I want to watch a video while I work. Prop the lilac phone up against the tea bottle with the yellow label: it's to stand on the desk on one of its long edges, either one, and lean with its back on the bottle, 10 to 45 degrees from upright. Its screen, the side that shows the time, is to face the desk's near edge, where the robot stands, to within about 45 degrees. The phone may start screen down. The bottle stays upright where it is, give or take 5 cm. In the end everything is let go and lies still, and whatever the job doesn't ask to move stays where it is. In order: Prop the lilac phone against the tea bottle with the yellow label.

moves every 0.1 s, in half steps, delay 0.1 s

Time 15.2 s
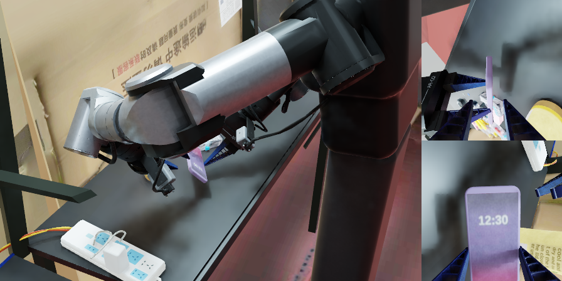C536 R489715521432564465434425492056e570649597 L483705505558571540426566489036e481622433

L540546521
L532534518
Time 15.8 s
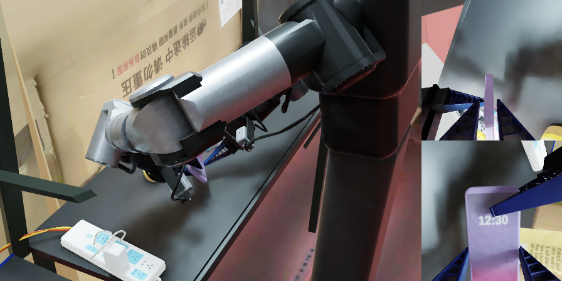C536 R489715521432564465434425492056e570649597 L491715510558571540426567489015e482628435

L506500498499500498492
L504500499499502498492
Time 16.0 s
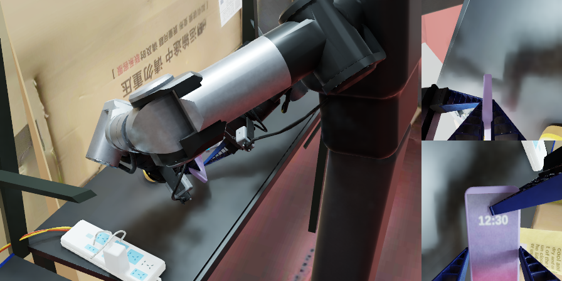C536 R489715521432564465434425492056e570649597 L491715510558571540426566488009e482628435

L504500499499500498492
R501500502500500500520 L504500500
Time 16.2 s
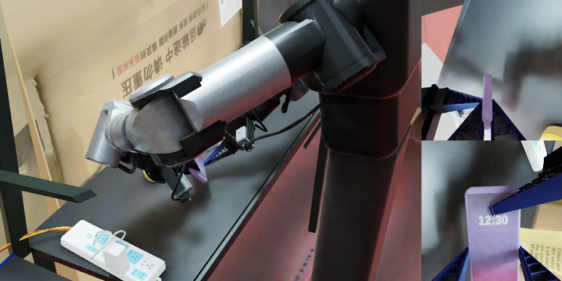C536 R489715521432564465434425492056e570649597 L491715510558571540426566488009e482628435

R501500502500500500520 L504500500
R501500502500500500516
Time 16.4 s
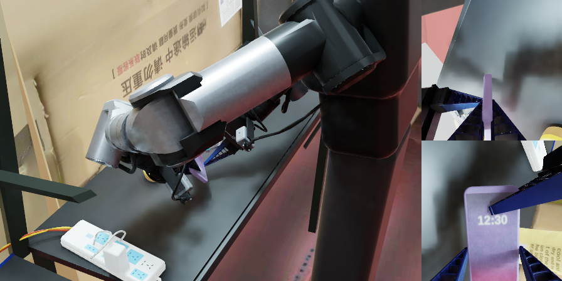C536 R489715521431564465434425492066e570649597 L492715510558571540426567488009e482628435

hold
hold
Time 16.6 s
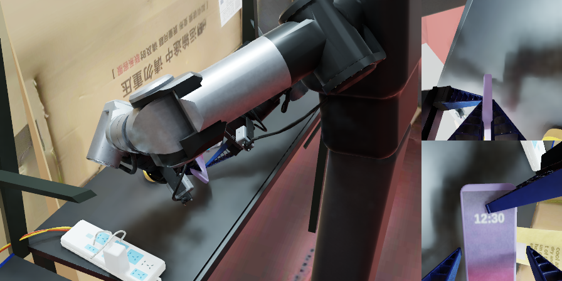C536 R488715521431564465434425492074e570649597 L492715510558571540427567488009e482628435

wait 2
R515490507
R528476513
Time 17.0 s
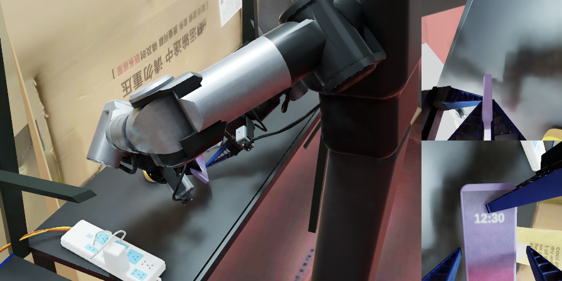C536 R489714521431564465434425492075e571649597 L492715510558571540427567488009e482628435

R535472514 L490502502501506508492
R537472514 L482504503502512516492
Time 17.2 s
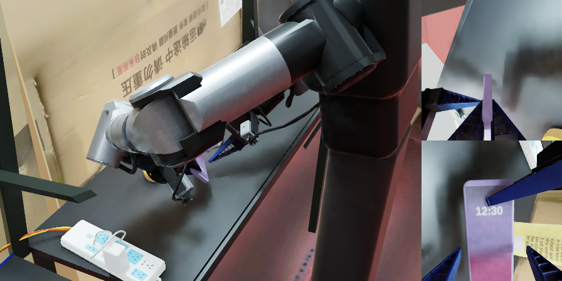C536 R492711523431564465434425492075e573647600 L491715510558572539426566489009e482628435

R523484509 L479502506502516523492
R508496499 L474504505502518527492
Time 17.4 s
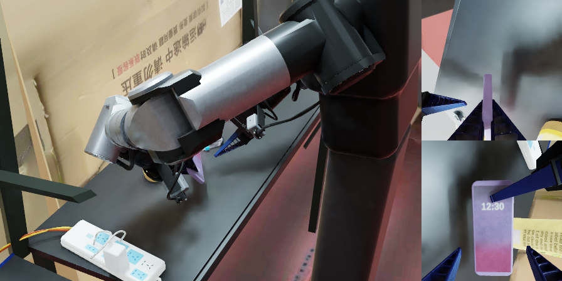C536 R495709524431564465434425492075e575646602 L489716511554575537421561493009e481627436

L471502507502518527492
L472504504502518527492
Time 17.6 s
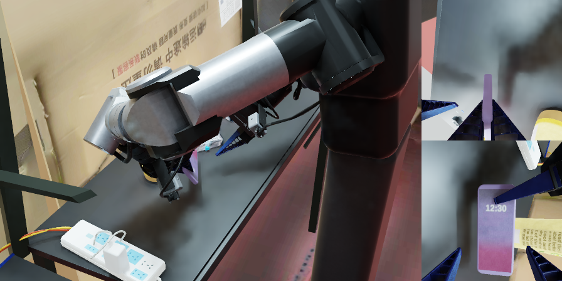C536 R495708525431564465434425492075e575646602 L486716511549580534415552499009e480625437

L470506505502520527492
L470508505501520525492
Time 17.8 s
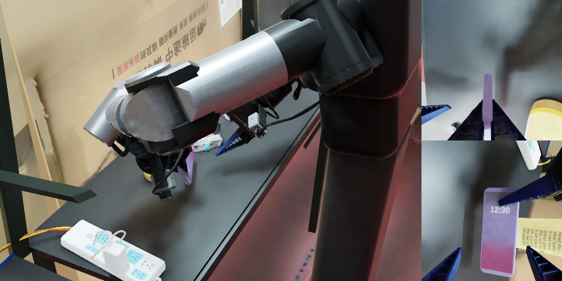C536 R495708525431564465434425492075e575646602 L483717512542585531410543505009e480623438

L472514506502512516492
L481520505500504506492
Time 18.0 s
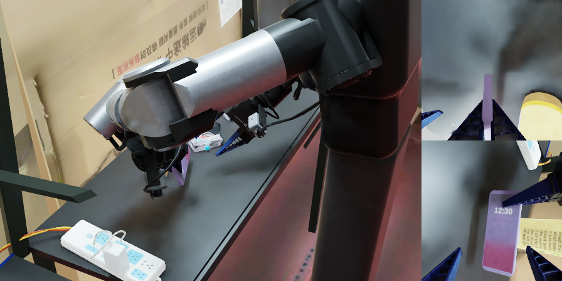C536 R495708524431564465434425492075e575646602 L479718513537588530407535511009e479623439

L480522499
L484516497499502503492
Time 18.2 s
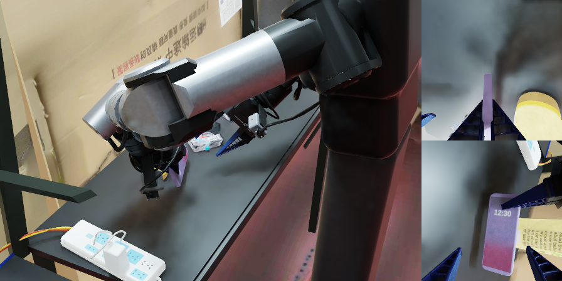C536 R496708524431564465434425492075e575646602 L478720513536589529407534512009e479624440

L487514499
L491510499
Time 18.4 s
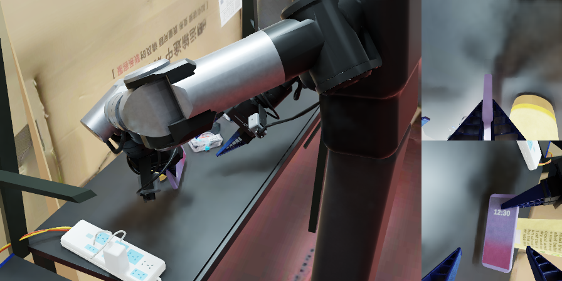C536 R496708524431564465434425492075e575646602 L476721513535589529406533513009e479624441

L495508498
L497510499
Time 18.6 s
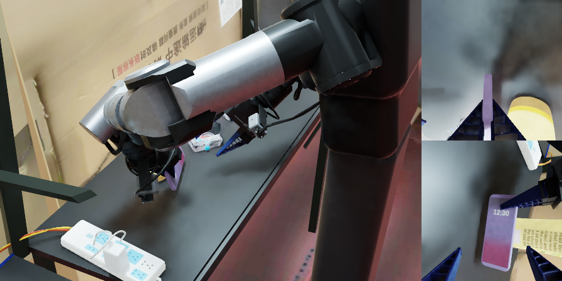C536 R496708524431564465434425492075e575646602 L475722513535589529406533513009e479625442

L497512499
L497514499
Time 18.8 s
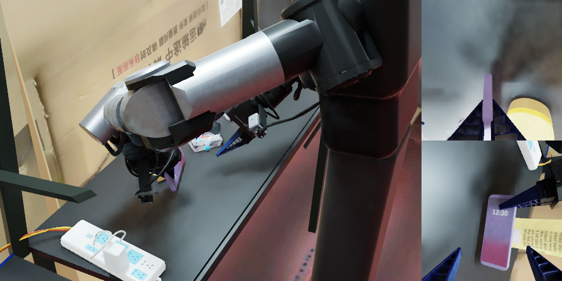C536 R496708524431564465434425492075e575646602 L475723513535589529406533513009e479626443

L499510498
L499506498
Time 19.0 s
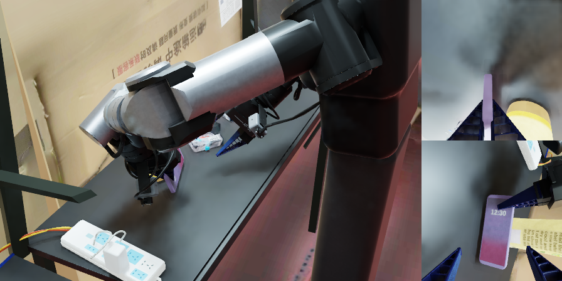C536 R496708524431564465434425492075e575646602 L475724514535589529406533513009e479627444

L499502498e504510494
L499502498e506508493
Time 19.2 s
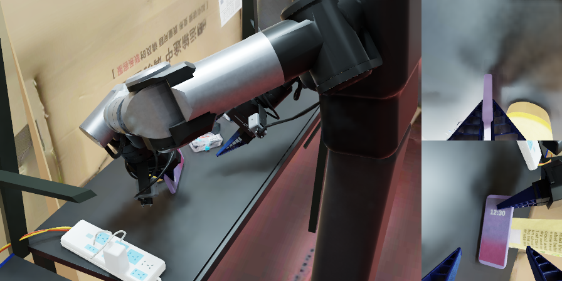C536 R496708524431564465434425492075e575646602 L475724514535589529406533513009e479627444

hold
hold
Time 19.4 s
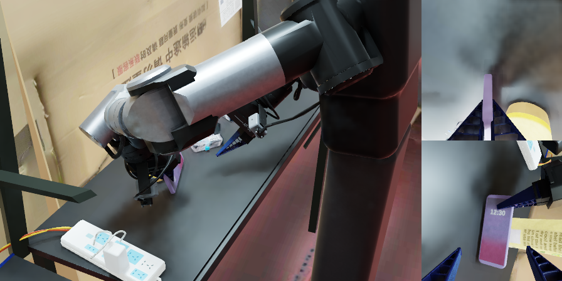C536 R496708524431564465434425492075e575646602 L475725513535589529406533513009e480628443

hold
hold
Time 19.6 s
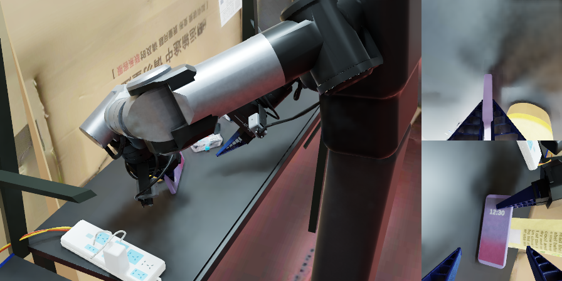C536 R496708524431564465434425492075e575646602 L475725513535589529406533513009e480628443

hold
hold
